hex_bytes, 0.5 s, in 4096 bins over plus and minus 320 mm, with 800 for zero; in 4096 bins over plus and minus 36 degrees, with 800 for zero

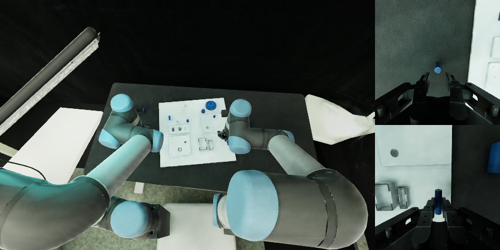R 189 930 399, 0 100 -1, 100 0 6, 13. L -256 909 414, 0 100 0, 100 0 8, 30. Camera 1001, -2 89 46, 100 2 0

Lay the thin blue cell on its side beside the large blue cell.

80984480E800800800FFF801800806800800800A5B
